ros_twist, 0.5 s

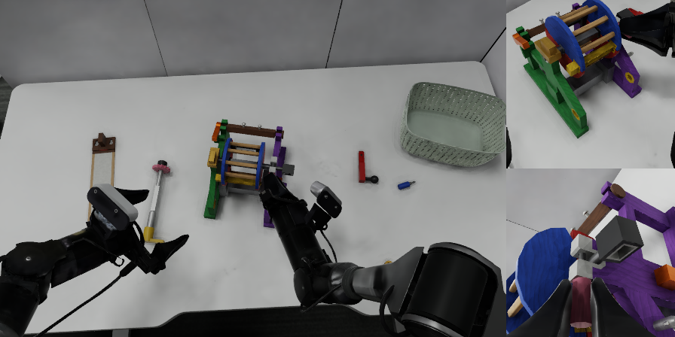R 335 -25 129, 93 27 -25, -9 -50 -86, 11. L 246 167 202, 52 -62 -59, -76 -65 1, 99. Camera 14 11 861, 43 0 -90, -4 -100 -2

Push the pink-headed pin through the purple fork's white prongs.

right_twist: {linear: {x: 0.000, y: 0.001, z: 0.000}, angular: {x: 0.00, y: 0.00, z: 0.00}}
right_gripper: {position: 0.000}
left_twist: {linear: {x: 0.000, y: 0.000, z: 0.000}, angular: {x: 0.00, y: 0.00, z: 0.00}}
left_gripper: {position: 0.100}
